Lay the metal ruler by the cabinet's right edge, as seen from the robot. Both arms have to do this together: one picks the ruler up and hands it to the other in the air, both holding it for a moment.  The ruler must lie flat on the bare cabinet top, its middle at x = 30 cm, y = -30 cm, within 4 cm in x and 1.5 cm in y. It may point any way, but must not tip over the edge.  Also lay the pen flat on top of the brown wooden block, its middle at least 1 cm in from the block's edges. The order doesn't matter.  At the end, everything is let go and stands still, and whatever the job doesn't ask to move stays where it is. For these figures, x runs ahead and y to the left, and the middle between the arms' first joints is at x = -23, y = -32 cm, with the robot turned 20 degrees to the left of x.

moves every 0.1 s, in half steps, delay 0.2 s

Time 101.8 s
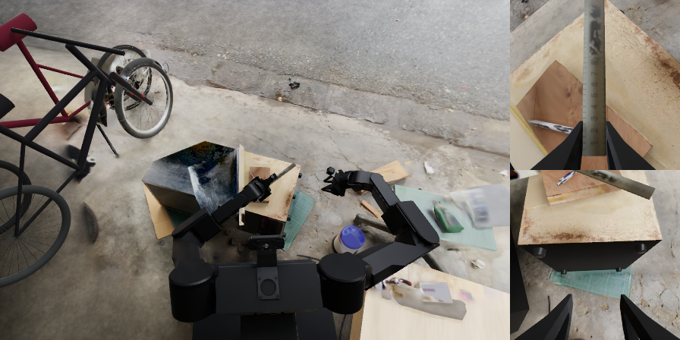C559 R579773395437573525536499593042e639717318 L516786399534574557565525429019e432760334

R510508503 L556492467487470487490
R508506504 L556492469487470487490
R508506502 L560496463485470487490
R506504504 L552502469487470489490
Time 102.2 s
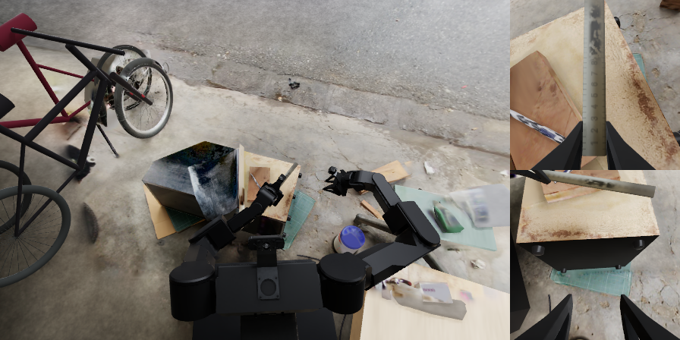C559 R580773395437573525537500593042e639717318 L527785393527578557582512444019e447768331

R504500504 L552510471485472489490e568506496
L535538478484476495490e548502497
R500496502 L527556485488486501490
R500496504 L510566493490492501490
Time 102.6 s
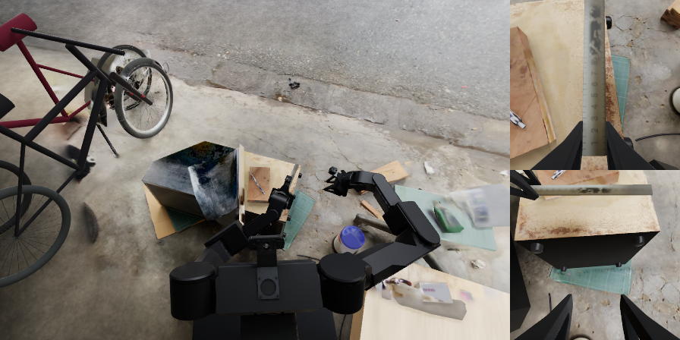C559 R580774395438574525537500593042e639717318 L536787387521581554593501463019e460771328

R498496504 L502566492492498504490
R500496504 L496554498492498504490e496496504
R498494504 L496536502496498504490e493490514
R498496504 L494526506502502506490
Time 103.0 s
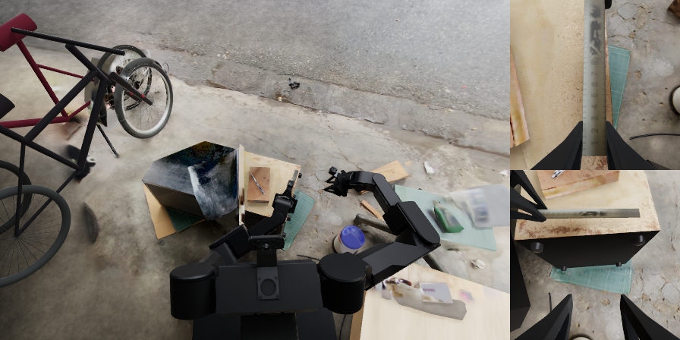C559 R581774395438574525537500593042e639717318 L538798385520585549594497467019e464772326

R498496502 L489516515
L487518513
L485520511
L486520507e489490515
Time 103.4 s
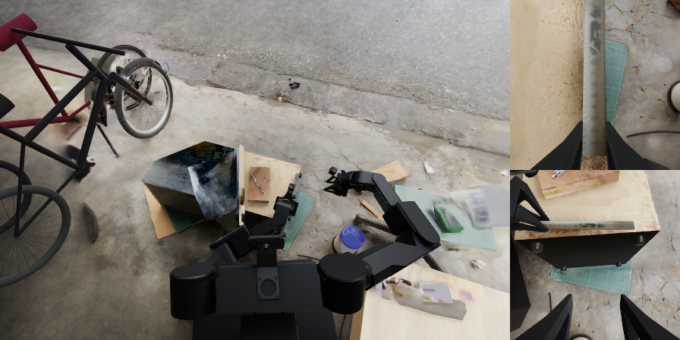C559 R581774395438574525537500593042e639717318 L539801385520584550594498465019e464772326

L486520507e489488517
L481520513502500508490
L479510523504498506490
L481502521504498504490
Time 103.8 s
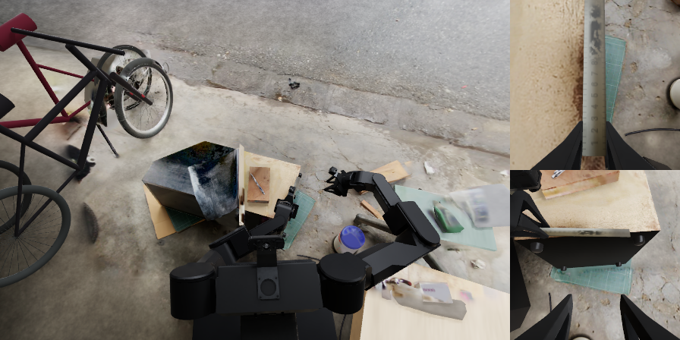C559 R581774395438574525537500593042e639717318 L540805383521585548594497465019e464772326

L481500517
L483500515
L483500515
L483500515
L483500515
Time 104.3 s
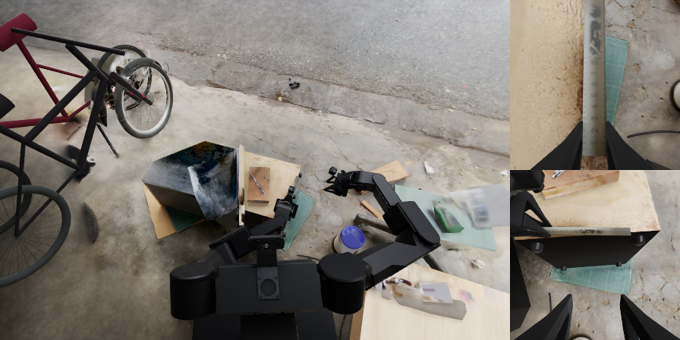C559 R581774395438574525537500593042e639717318 L539806385520585549594498465019e463772327

L489500509
L498500504
hold
hold
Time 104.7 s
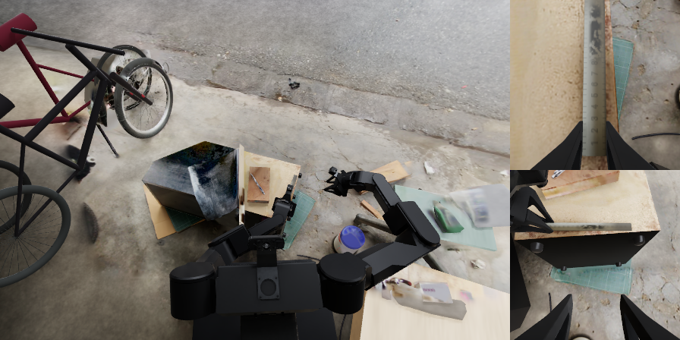C559 R581774395438574525537500593042e639717318 L538806386519585550594499466019e463772327

hold
hold
L500498500500500500520
L500498500500500500520
L500498500500500500517
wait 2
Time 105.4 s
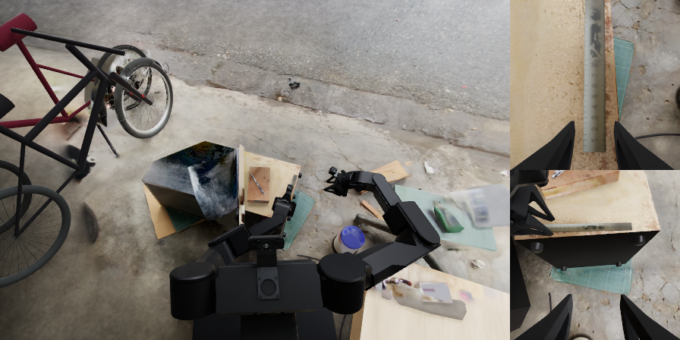C559 R581774395438574525537500593042e639717318 L537806386519585550594500466037e462771328

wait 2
L500482498
L500466496
L496430494506502498500
L490404491510504497500
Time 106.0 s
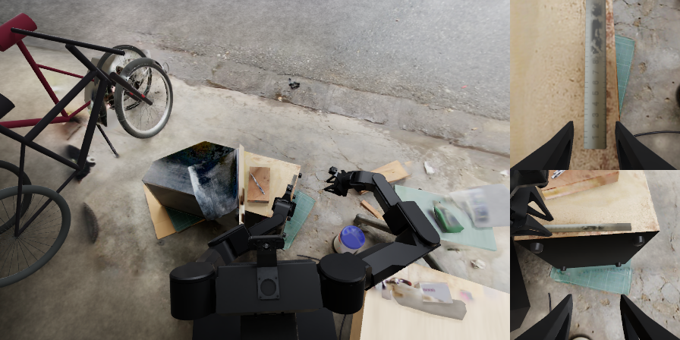C559 R581774395438574525537500593042e639717318 L537804385517586548594500466037e461770329

L480406491519510491506e448478527
L473418489523512487506e435482517
L471448486516510493505
L483464487512508495500
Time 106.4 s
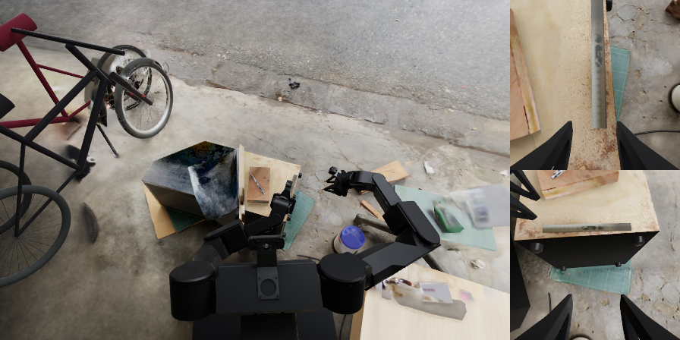C559 R581774395438574525537500593042e639717318 L533788384522581555593500462042e456768332

L500476492508506496500
L500486496
L500494498
L500494498
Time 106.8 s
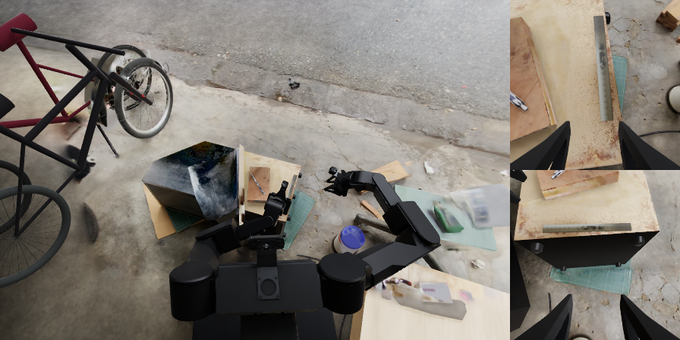C559 R581774395438574525537500593042e639717318 L531784383526578558592500460043e450767333

L500494498
L500494498
hold
hold
hold
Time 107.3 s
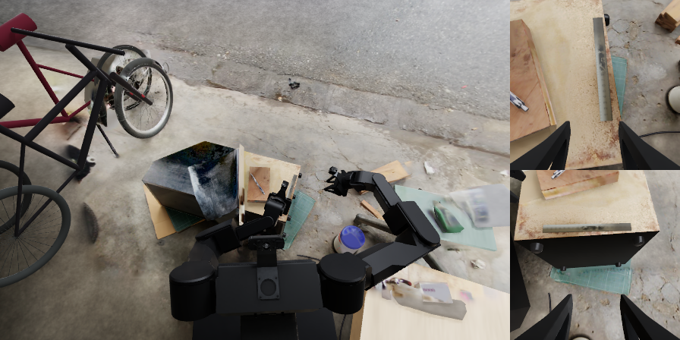C559 R581774395438574525537500593042e639717318 L531784383526577558591500460043e450767333

hold
hold
hold
hold
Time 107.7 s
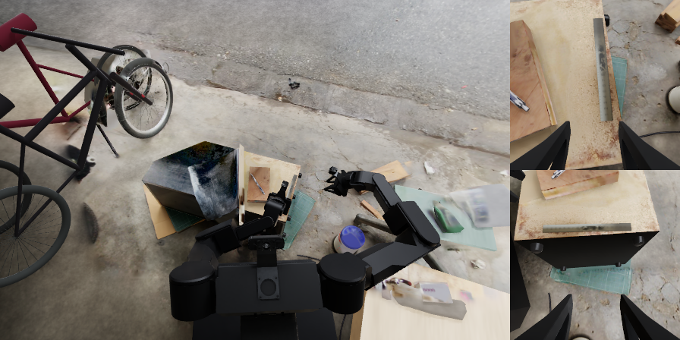C559 R581774395438574525537500593042e639717318 L531784383526577558591500460043e450767333

hold
hold
hold
hold
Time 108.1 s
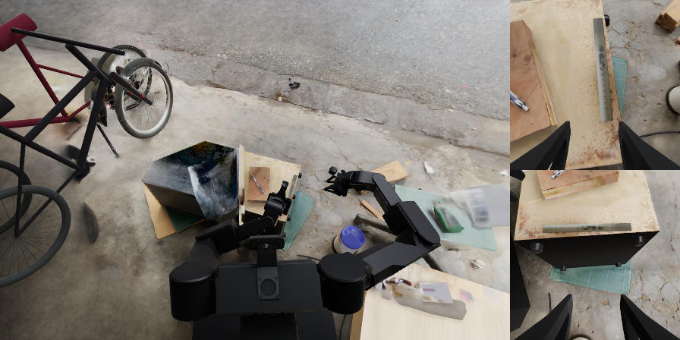C559 R581774395438574525537500593042e639717318 L531784383526577558591500460043e450767333

hold
hold
hold
hold
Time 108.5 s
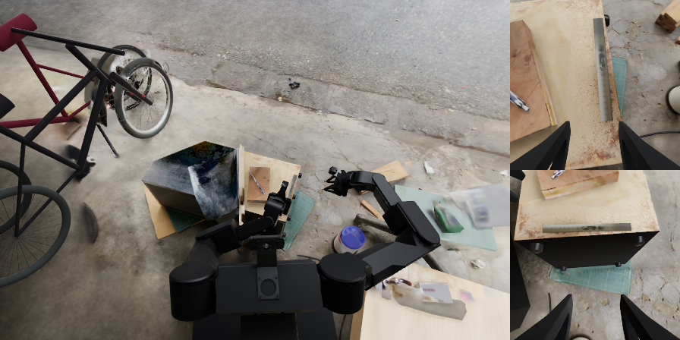C559 R581774395438574525537500593042e639717318 L531784383526577558591500460043e450767333

done
